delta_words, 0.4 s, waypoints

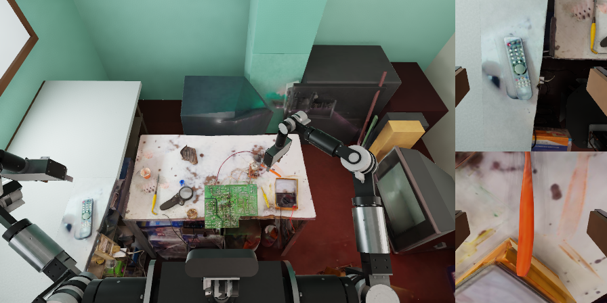R 252 1127 692, 0 100 -1, 71 0 70, 74. L -550 790 420, -1 96 28, 100 0 3, 74. Camera 1212, 2 83 56, 100 -2 0

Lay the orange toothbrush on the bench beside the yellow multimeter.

R left 1 down 11 near 1 tipaway 1 cw 2 close 27
